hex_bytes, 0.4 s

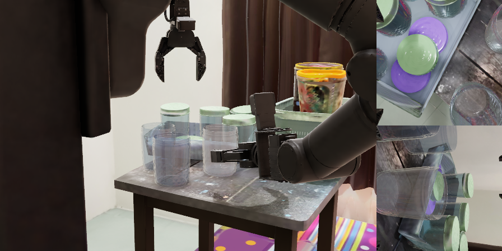R 114 323 1095, -30 26 92, 95 0 31, 108. L -23 200 1374, 0 100 1, -98 1 -18, 98. Camera 405, 0 23 97, 100 0 0

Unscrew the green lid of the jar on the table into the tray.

8008008008008008000008028018207F880380716D
